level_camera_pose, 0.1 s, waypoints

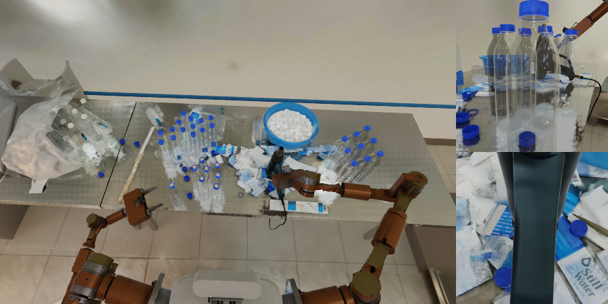R 282 1135 641, -16 67 72, 97 -1 22, 84. L -327 1161 517, 89 -22 40, 40 0 -91, 84. Camera 1304, 1 83 56, 100 -1 0
R571784410484567572597499522084 L418790379589478540540500409084

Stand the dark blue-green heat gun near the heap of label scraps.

R571789413486565574598499520084 L418790379589478540540499408084
